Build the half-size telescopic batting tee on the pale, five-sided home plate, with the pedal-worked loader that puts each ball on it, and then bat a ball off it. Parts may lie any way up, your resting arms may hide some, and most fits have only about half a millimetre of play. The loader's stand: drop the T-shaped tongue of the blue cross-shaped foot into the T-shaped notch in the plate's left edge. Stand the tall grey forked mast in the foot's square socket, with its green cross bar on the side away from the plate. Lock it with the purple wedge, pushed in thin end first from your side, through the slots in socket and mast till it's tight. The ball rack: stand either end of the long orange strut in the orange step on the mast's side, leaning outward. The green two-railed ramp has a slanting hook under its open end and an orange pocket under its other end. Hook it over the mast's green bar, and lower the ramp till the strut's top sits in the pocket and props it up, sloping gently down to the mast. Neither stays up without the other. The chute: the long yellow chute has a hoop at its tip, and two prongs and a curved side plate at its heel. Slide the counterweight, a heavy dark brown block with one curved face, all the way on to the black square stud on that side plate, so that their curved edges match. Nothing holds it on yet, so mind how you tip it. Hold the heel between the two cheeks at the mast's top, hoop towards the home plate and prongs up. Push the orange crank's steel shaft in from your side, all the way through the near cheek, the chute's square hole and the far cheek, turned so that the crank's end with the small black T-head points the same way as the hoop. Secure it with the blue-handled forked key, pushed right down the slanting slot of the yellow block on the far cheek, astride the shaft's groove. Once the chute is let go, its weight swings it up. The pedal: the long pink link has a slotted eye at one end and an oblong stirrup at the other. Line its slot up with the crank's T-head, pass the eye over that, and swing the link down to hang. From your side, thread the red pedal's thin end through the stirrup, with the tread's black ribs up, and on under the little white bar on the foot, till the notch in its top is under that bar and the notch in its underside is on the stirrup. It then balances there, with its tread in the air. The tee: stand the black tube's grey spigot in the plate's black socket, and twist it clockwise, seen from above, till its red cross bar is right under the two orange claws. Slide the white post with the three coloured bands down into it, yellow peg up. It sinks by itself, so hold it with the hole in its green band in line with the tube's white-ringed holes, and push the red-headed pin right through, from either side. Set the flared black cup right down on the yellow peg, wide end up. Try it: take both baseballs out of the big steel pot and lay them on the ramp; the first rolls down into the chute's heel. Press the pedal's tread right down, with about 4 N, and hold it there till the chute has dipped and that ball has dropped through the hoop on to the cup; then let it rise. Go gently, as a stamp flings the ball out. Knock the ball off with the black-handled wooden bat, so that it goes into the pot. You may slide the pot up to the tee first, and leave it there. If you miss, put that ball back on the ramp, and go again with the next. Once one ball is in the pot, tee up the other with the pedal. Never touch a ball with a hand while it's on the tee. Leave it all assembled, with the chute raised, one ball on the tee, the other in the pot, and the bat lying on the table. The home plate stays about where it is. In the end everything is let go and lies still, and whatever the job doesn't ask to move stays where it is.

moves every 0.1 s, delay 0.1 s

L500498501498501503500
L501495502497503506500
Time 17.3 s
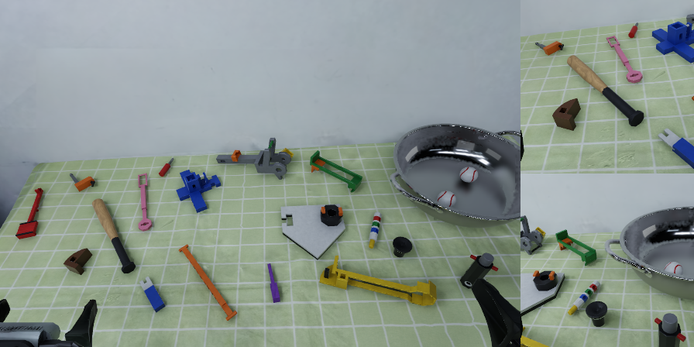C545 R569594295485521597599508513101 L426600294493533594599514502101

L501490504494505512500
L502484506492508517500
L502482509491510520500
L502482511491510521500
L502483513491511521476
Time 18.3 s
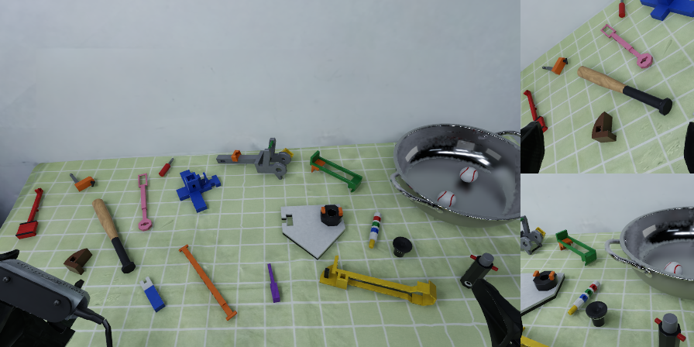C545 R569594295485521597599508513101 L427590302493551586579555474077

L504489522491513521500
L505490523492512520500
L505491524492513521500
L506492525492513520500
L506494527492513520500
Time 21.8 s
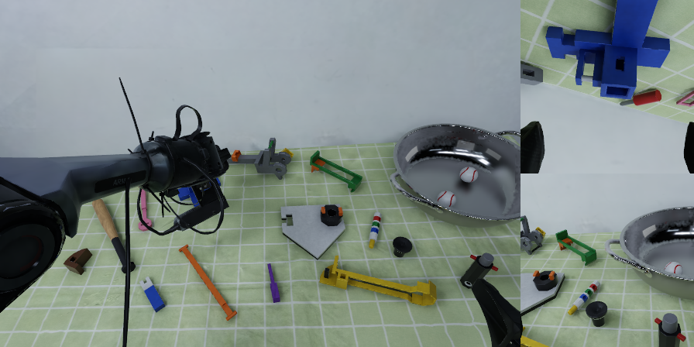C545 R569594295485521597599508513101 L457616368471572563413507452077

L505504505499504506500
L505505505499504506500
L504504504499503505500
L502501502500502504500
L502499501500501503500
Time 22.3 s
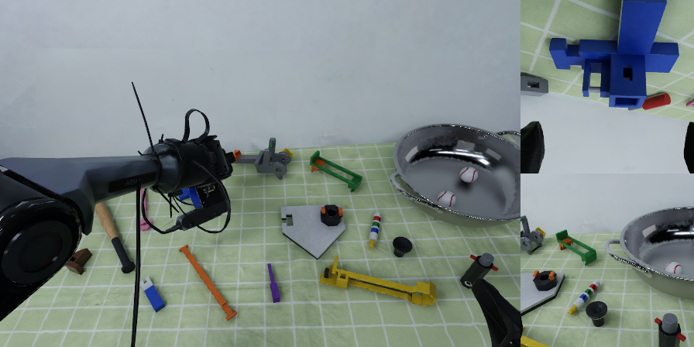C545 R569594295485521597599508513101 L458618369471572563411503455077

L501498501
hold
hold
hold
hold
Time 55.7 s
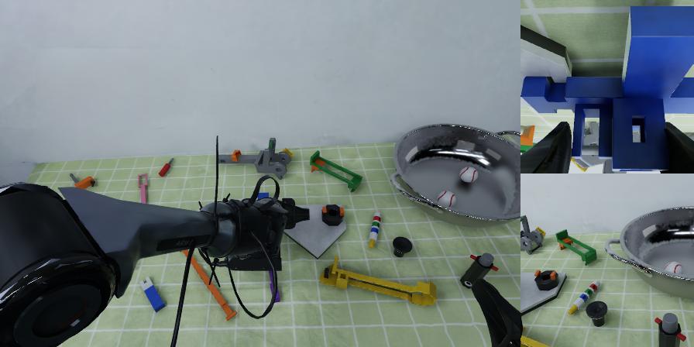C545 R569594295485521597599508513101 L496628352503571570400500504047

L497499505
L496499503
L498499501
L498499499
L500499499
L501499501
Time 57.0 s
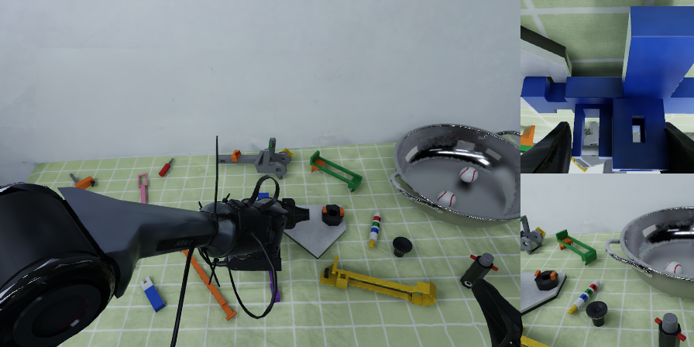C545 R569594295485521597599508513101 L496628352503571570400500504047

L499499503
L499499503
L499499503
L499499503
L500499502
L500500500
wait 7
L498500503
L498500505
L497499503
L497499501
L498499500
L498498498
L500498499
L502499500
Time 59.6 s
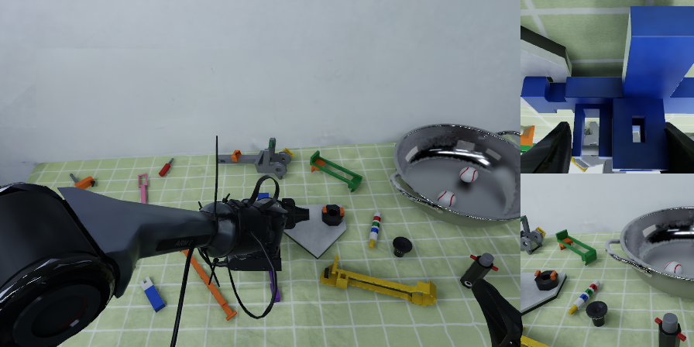C545 R569594295485521597599508513101 L496628351503571570400500504047

L497498505
L497498503
L497497502
L498497501
L500497500
L501497501
L502497503
L501497505
L500497507
L499496506
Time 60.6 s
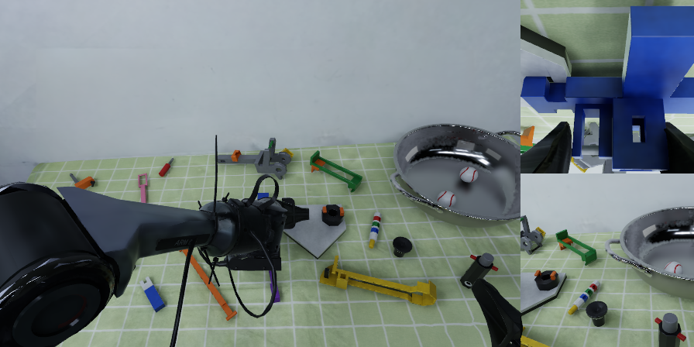C545 R569594295485521597599508513101 L496628352503572570400500504047

L499496503
L499496503
L500497503
L499497503
L499496503
L500496503
L499497503
L500500500
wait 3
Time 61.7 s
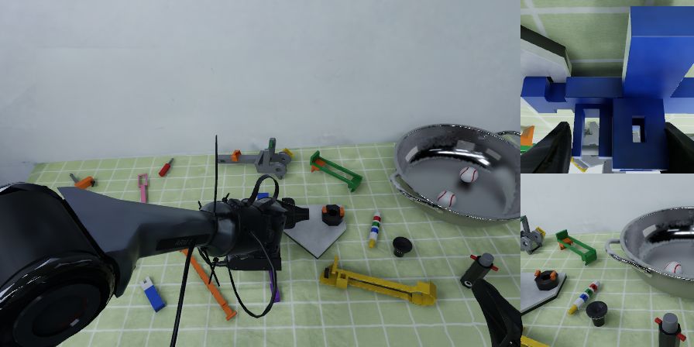C545 R569594295485521597599508513101 L496628352503572570400500504047

hold
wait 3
L501496503502500499490
L501492507504499498490
L502488510506498498490
L503484512507498497490
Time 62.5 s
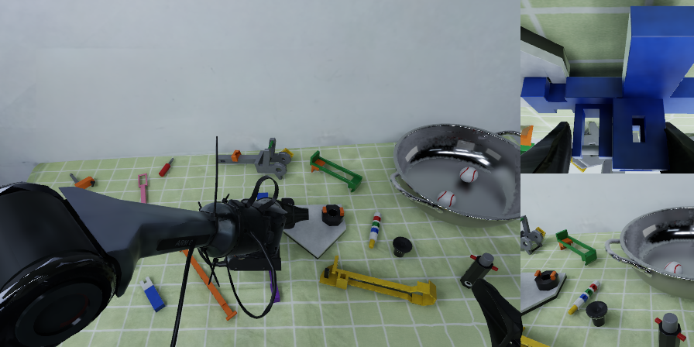C545 R569594295485521597599508513101 L496628352503571570400501504047

L504476514509498496490
L505468517511498495490
L505469516510497495490
L504470514509497495490
L504470513508497495490
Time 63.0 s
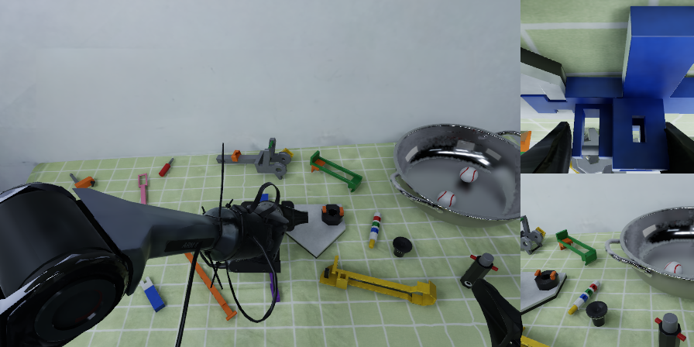C545 R569594295485521597599508513101 L496630353503570572400500504047

L504470513508497495490
L503470513508497495490
L504470512508497495490
L503472512507497496490
L503474510506498496490
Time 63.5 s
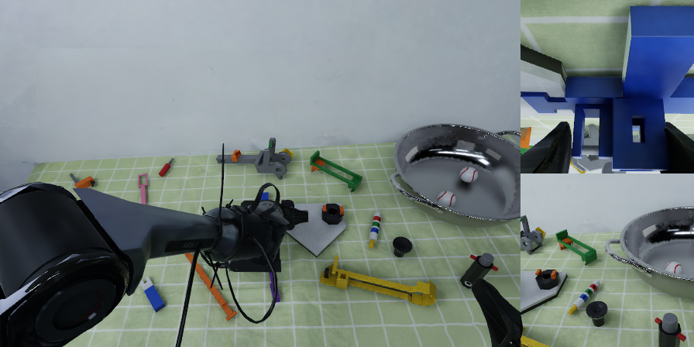C545 R569594295485521597599508513101 L496630353503569573400500504047

L503478509505498497490
L503485506503499498490
hold
L499509496498502502490
L499510496497502502490
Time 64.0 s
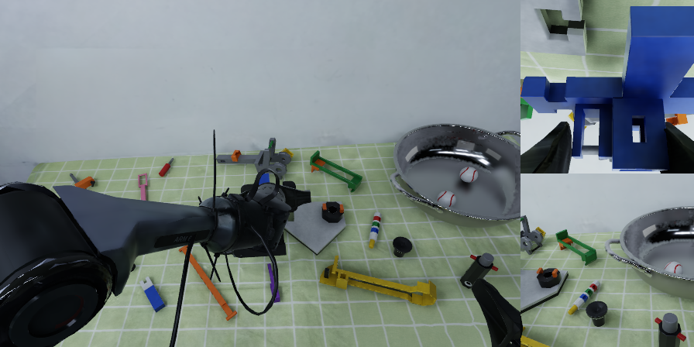C545 R569594295485521597599508513101 L497621357504563578400506500047

L499510496498501502490
L500508497
L500507497
L500505498
L501502499
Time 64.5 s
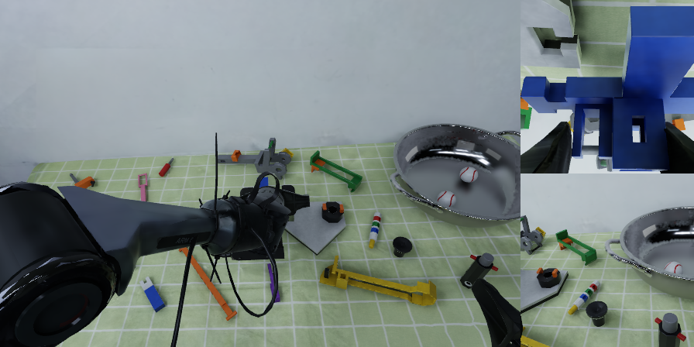C545 R569594295485521597599508513101 L496623356503564577400504501047

hold
hold
hold
L501502498498501501490
L500505497495502502490
L500506497494503502490
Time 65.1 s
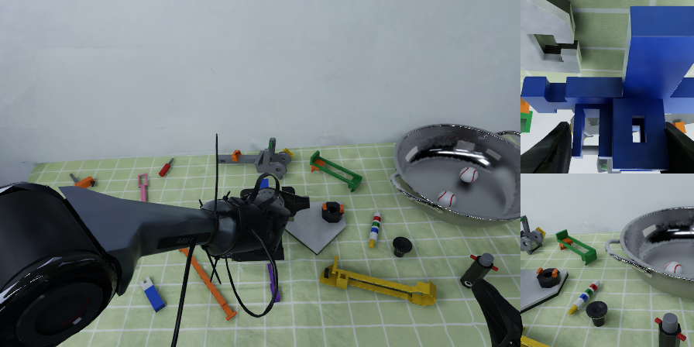C545 R569594295485521597599508513101 L496623356503565576400503502047

L500507497494502502490
L500505499494502502490
L500504500495502501490
L500501501497501500490
L501499502
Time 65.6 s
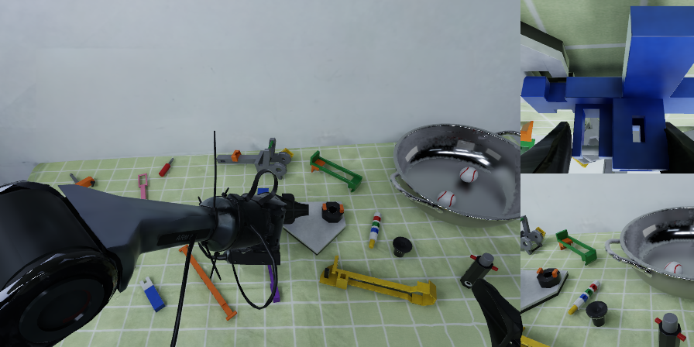C545 R569594295485521597599508513101 L496627354503571570400499505047

L502498502
L502498502
L502498503
L502498502
L501499501
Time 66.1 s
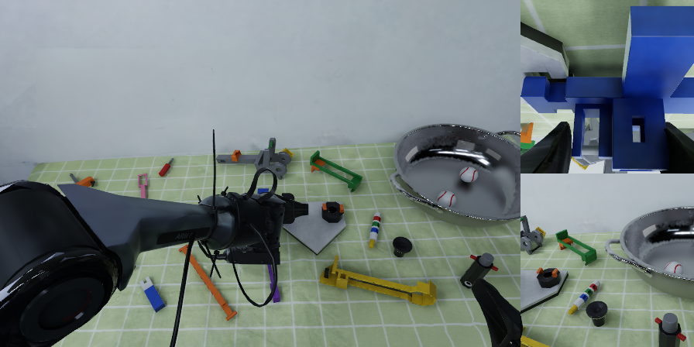C545 R569594295485521597599508513101 L496627354503571570400499505047

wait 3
L500500501
L500501501
L500501501
L500502501
L500502501
L500502501
L500501501
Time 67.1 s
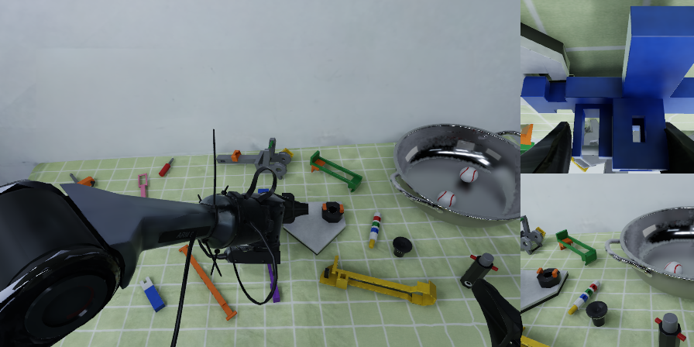C545 R569594295485521597599508513101 L496627354503572569400500505047

L500501500
hold
L500501500
hold
hold
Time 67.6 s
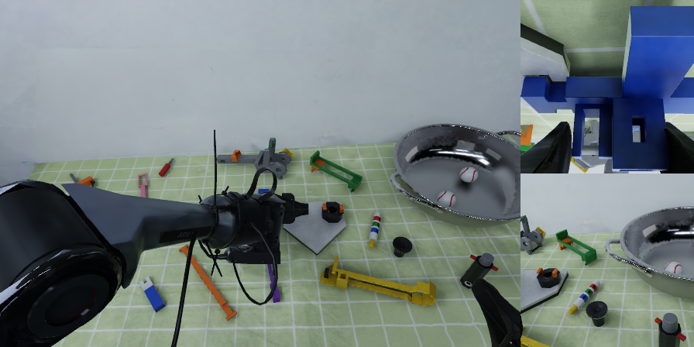C545 R569594295485521597599508513101 L496628355503572570400500505047

hold
hold
hold
hold
hold
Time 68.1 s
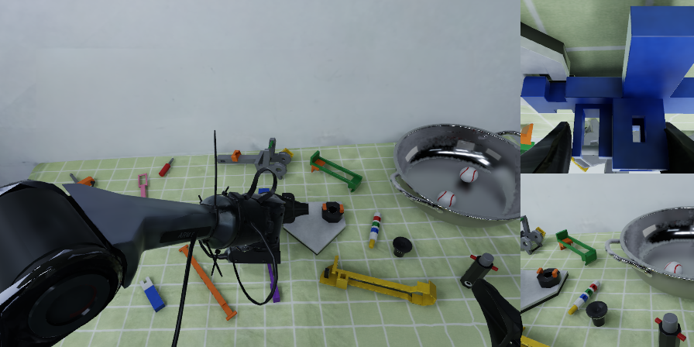C545 R569594295485521597599508513101 L496628355504571570400500505047

hold
L499501499
L499501498
L498502498
L499502498
hold
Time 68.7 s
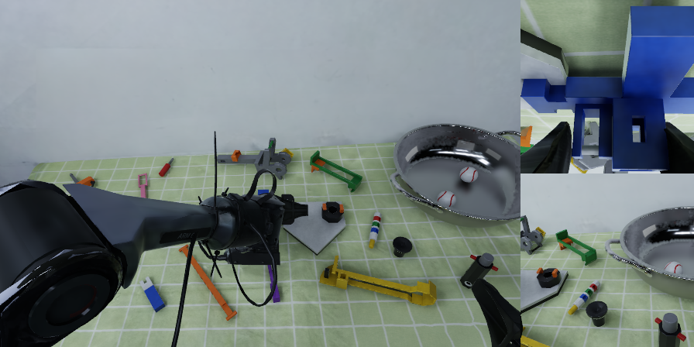C545 R569594295485521597599508513101 L496628354504572570400500505047

L499501499
L499502499
L499502499
L499502499
L499502499
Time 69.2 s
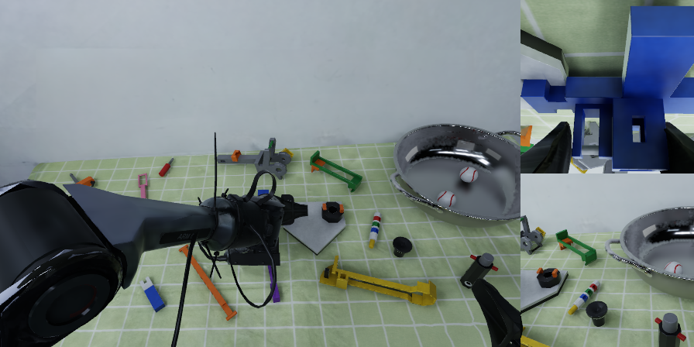C545 R569594295485521597599508513101 L496628354504571570400501505047

L499502499
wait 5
L500503500
L500504500
L500505500
L500506500
L500505501
